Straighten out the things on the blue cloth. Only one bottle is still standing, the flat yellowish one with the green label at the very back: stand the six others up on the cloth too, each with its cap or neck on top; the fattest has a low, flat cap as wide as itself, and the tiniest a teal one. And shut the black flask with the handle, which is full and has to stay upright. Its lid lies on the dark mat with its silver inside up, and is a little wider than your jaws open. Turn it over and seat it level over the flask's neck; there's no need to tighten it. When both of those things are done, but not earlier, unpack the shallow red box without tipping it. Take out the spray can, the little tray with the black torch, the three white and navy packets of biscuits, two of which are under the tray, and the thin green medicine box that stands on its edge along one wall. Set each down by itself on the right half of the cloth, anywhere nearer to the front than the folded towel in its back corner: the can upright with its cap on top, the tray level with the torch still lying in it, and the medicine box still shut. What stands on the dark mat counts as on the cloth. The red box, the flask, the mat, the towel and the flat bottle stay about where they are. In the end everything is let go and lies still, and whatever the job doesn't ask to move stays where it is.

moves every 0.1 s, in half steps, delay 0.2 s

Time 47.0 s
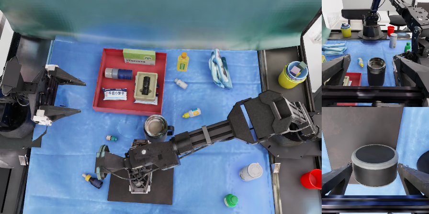C570 R488720277501600501501499600069 L452661316600506494494501400069

R466434551498498564490
R470434556499496568490
R478430554500492570490
R486428548499490568490
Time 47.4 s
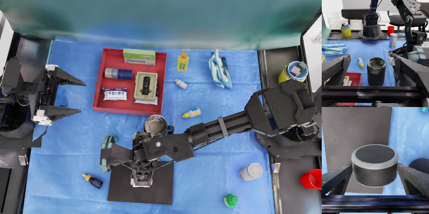C570 R485713282474596501500499600069 L452661316600506494494501400069

R495428546499488568490
R502432546499486568490
R510436543497484565490
R517442542497484562490
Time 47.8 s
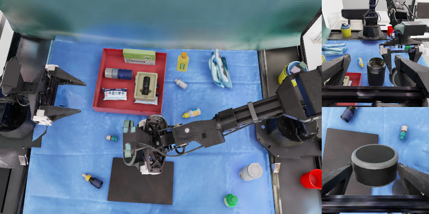C570 R483704289438579497493499600069 L452661316600506494494501400069

R523454543495486559490
R529462541492488556490
R535476543492488549490
R539482545491488547490
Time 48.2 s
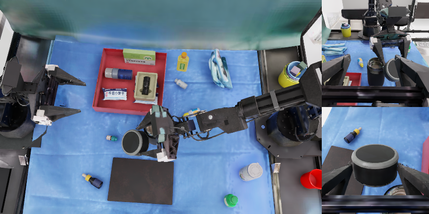C570 R487696296415551488484497599069 L452661316600506494494501400069

R547492549487492542490
R551498551483494540490
R548500547484496535490
R544506542486498531490
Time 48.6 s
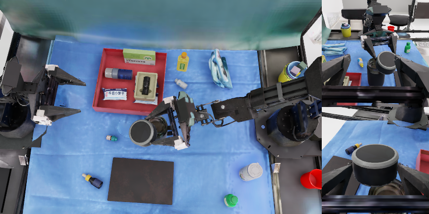C570 R494693303406525479478498597069 L452661316600506494494501400069

R531508531489500526490
R523512523493502520490
R512518513496502511490
R506524511
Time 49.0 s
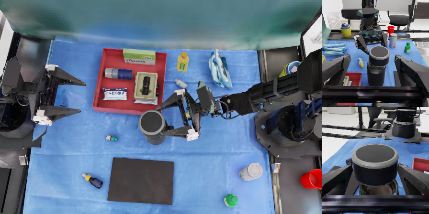C570 R501692309403504476476501597069 L452661316600506494494501400069

R503522508
R503518508
R503512508
R503512508
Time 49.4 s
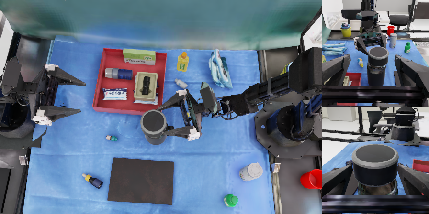C570 R502693309403500476476501597069 L452661316600506494494501400069

R502512506
R503512508
R502510506
R501506504
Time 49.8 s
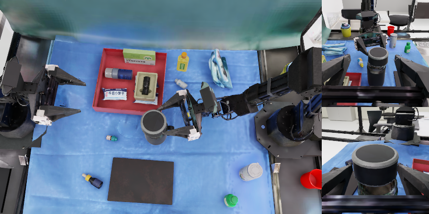C570 R502694310403501476476501597069 L452661316600506494494501400069

hold
hold
hold
hold
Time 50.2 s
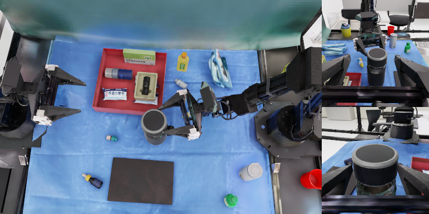C570 R502695310403501477477502597069 L452661316600506494494501400069

R502504499
R504508502
R506510501
R505510504
R503510500
R501512502
R500514500
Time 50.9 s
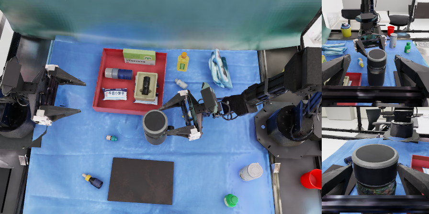C570 R503697311403501477477502597069 L452661316600506494494501400069

R502514499
R500514500
R502514499
R500514500
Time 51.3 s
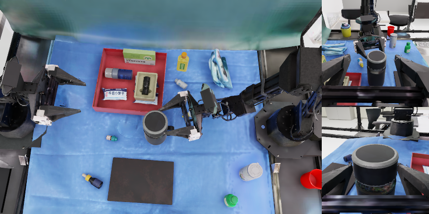C570 R503699311403501477477502597069 L452661316600506494494501400069

R500512500
R500514500
R499514498
R499512498
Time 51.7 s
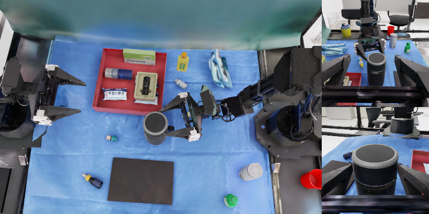C570 R503702311403501477477502597069 L452661316600506494494501400069

R499514498
R499516498
R499518498
R498522497
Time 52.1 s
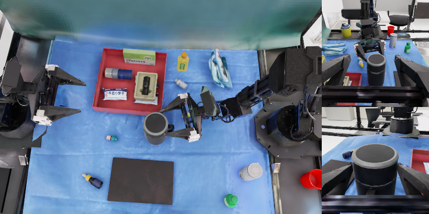C570 R503703311403500477477501597068 L452661316600506494494501400069

R500500500500500500490
R500500500
R502504499
R500504500
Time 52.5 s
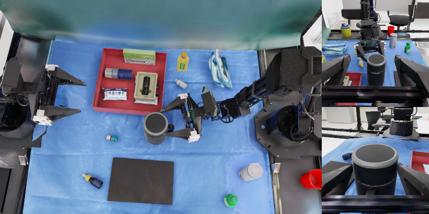C570 R503703311403498477477501597068 L452661316600506494494501400069

R500504500499500498514
R500504500
R500504500
hold
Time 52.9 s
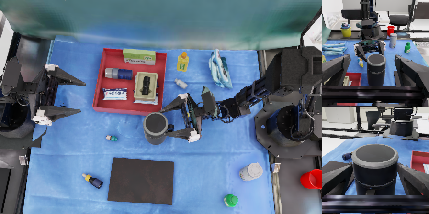C570 R503703311403498477477501597069 L452661316600506494494501400069

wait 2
R508502501
R517502502
R530500507
R537498509
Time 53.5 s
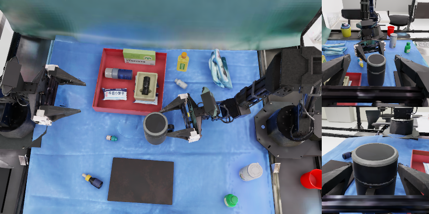C570 R504704311403498477477501597069 L452661316600506494494501400069

R534494509
R528490507
R517488502
R508488501
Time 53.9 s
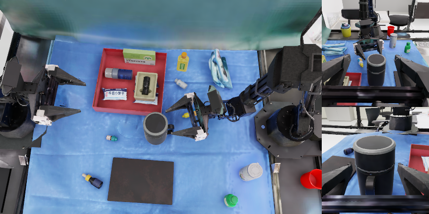C570 R509705313403500478478503597069 L452661316600506494494501400069

R502488499
R502488499
R502488499
R502492499
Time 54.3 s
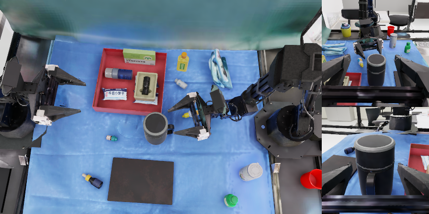C570 R511705313403499478478503597069 L452661316600506494494501400069

hold
hold
hold
hold
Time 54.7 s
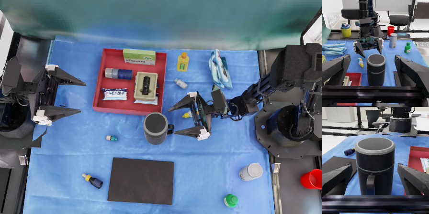C570 R511704313403498477477502597069 L452661316600506494494501400069

hold
R510490503502502496500
R521478504503502490500
R525486513516510478500
R525500523530516470500
R525516529538520461500
R524522532540520457500
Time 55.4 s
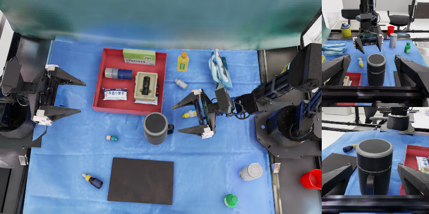C570 R514701314402507481481496598069 L452661316600506494494501400069

R523524530536518455500
R523526533532518453500
R520528533524514449500
R513524533521514449500
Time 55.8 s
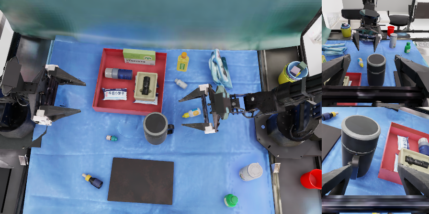C570 R519704321406535498489475596069 L452661316600506494494501400069

R510520533514510446500
R509522526506510442500
R512524526501508439500
R515524526497506437500
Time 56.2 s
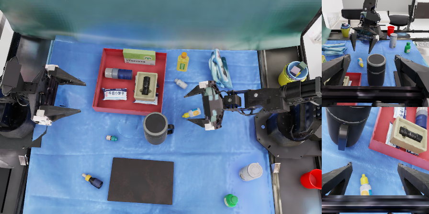C570 R524710327423563511486466593069 L452661316600506494494501400069

R518528517487504437500
R521528514480506437500
R523524510478504441500
R522520503477500447500
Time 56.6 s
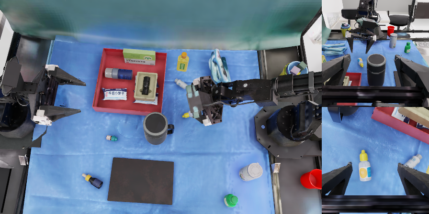C570 R529715330453588511475475594069 L452661316600506494494501400069

R517524500479498459500
R512530496481498469500
R503528498488500481500
R494522499494500492500
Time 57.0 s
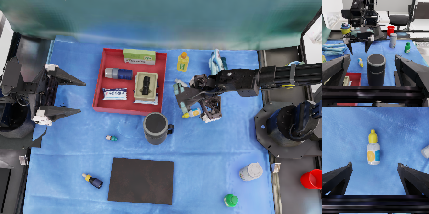C570 R535720331482598499470495595069 L452661316600506494494501400069

R488510501
R488504504
R488500504
R489500506
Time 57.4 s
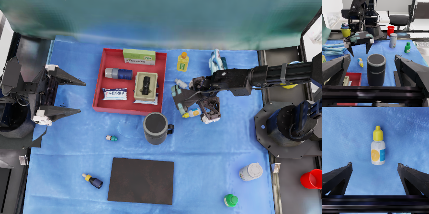C570 R536724330488599496469500595069 L452661316600506494494501400069

R491500504
R490500503
R491500502
R494498502
hold
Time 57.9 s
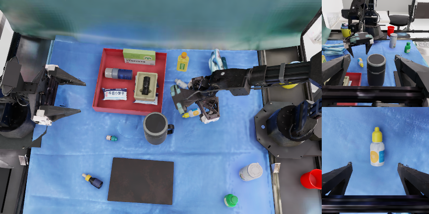C570 R535724330488599495470501595069 L452661316600506494494501400069

hold
hold
hold
R496514501500500500482
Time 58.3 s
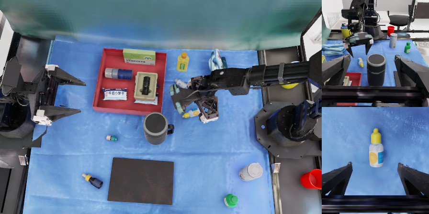C570 R535724330488599495470501595069 L452661316600506494494501400069

R491526502501498502482
R490538500501498502490
R493544498
R499542496
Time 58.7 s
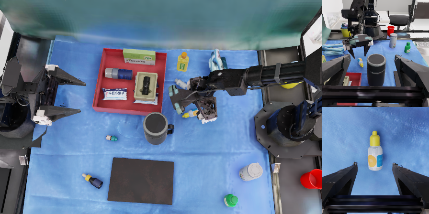C570 R534726331488599496470500595052 L452661316600506494494501400069

R502538493
R507528492
R511522492
R511516492
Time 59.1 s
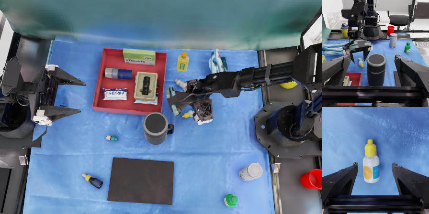C570 R531732331486599496470500595052 L452661316600506494494501400069

R511512492
R513508490
R513508490
R511506492
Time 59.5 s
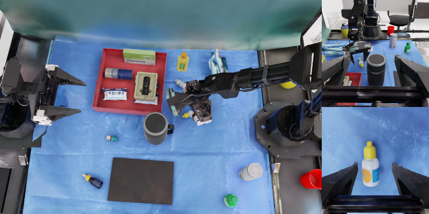C570 R531734331486599496470500595052 L452661316600506494494501400069

R507504492
R505504494
R502502496
hold
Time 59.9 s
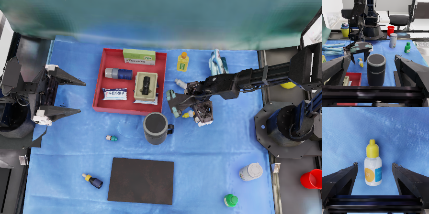C570 R532735331487599496470500595052 L452661316600506494494501400069

hold
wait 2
R500500500500500500460
R500500500500500500460
R500500500500500500464
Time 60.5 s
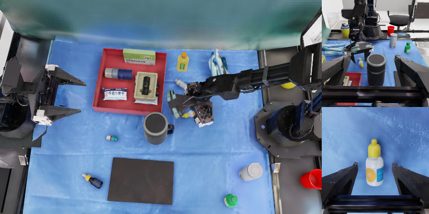C570 R533735330488599496469500595045 L452661316600506494494501400069

R500500500500500500482
R500500500500500500483
R500500500500500500483
hold
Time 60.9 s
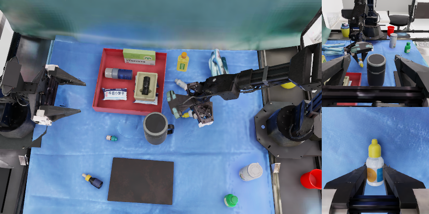C570 R533735330488599496469500595019 L452661316600506494494501400069

R502486499
R503472498
R502452519501508502490
R501440542502516503490
R497460562502522503490
R494482575501526504490
